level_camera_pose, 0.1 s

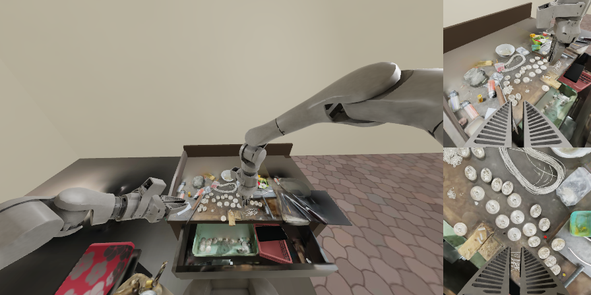R 110 623 399, 0 100 0, 74 0 68, 18. L -175 507 332, 51 71 49, 69 0 -72, 19. Base. Camera 662, -1 55 84, 100 2 0
R527656350500600500574500568018 L456627333551571549569500428019 B500500500

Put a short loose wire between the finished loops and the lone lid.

R527655350500600500573500568016 L456627333551571549569500428020
